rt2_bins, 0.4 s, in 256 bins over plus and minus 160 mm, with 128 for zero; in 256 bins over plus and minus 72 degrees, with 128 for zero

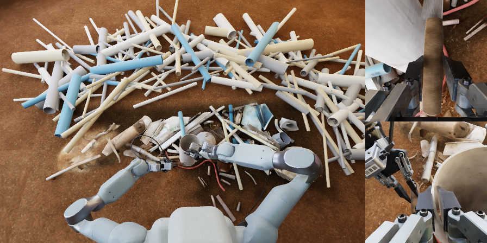R 450 1 408, 25 68 -69, 94 -34 0, 8. L 422 57 260, 22 -72 -65, -94 2 -34, 22. Camera 72 42 1576, 45 -3 -89, -5 -100 1

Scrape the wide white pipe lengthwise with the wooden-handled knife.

0 128 128 128 128 128 128 255 130 128 132 128 129 127 255
